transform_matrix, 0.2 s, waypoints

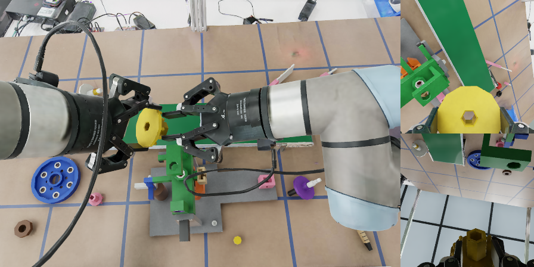R 370 43 411, 10 91 -39, -98 2 -20, 36. L 370 80 414, 34 -44 -83, 77 -38 52, 70. Camera 179 -22 807, 41 3 -91, -2 -100 -5
right matrix: 0.177 -0.979 0.097 0.370 -0.406 0.017 0.914 0.043 -0.896 -0.202 -0.395 0.411; gripper: 0.036
left matrix: 0.542 0.767 0.344 0.370 0.816 -0.381 -0.435 0.080 -0.203 0.516 -0.832 0.414; gripper: 0.070

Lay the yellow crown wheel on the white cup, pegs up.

right matrix: 0.175 -0.979 0.104 0.372 -0.411 0.023 0.911 0.064 -0.894 -0.202 -0.399 0.402
left matrix: 0.533 0.774 0.341 0.371 0.822 -0.379 -0.425 0.080 -0.200 0.507 -0.838 0.414; gripper: 0.030
